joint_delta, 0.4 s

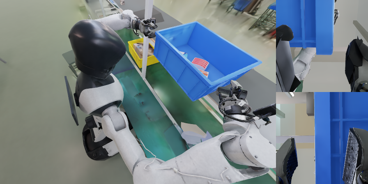R joints -107 19 143 -69 97 30 52, 501 -393 719, 72 70 -1, -1 0 -100, 42. L joints 112 32 -138 -93 -120 9 -43, 461 119 716, 35 -94 0, 0 0 100, 42. Camera 50 -426 1054, 25 46 -85, 88 -47 0

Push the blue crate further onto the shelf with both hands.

R589393518387445583473499 L435421507402515535549501
